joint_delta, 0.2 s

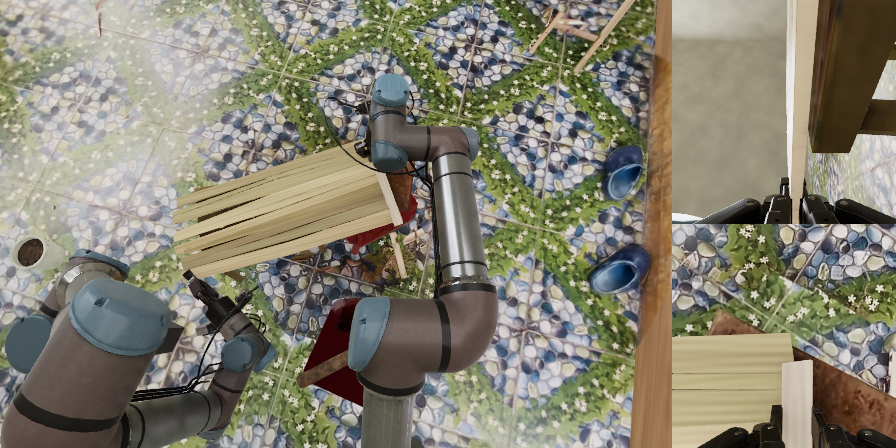R joints 111 -26 36 -101 -90 -198, 763 -6 32, 1 0 -100, 64 -77 0, 25. L joints 0 -48 125 -77 -68 -269, 234 329 12, 36 93 0, 0 0 -100, 7. Camera 286 -87 959, 25 11 -96, 40 -92 0

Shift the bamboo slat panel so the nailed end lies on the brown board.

R500503504496500500475 L498506500493501500493
